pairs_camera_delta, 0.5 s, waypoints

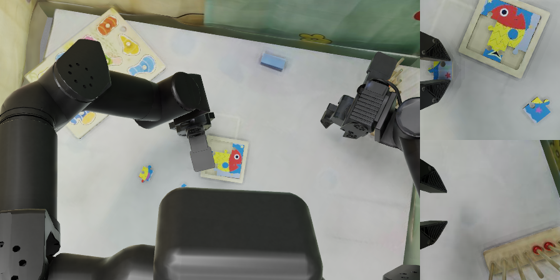R 301 -31 1229, 0 16 99, 89 46 -7, 41. L -42 -28 1321, 0 15 99, -97 24 -4, 27. Camera 1331, 0 -15 -99

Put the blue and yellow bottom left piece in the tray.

R: position x=+0 y=+0 z=+0 rotation rx=+0.0 ry=+0.1 rz=+0.0 grip=+1 | L: position x=+43 y=+91 z=-15 rotation rx=-0.5 ry=+3.5 rz=+21.9 grip=-14
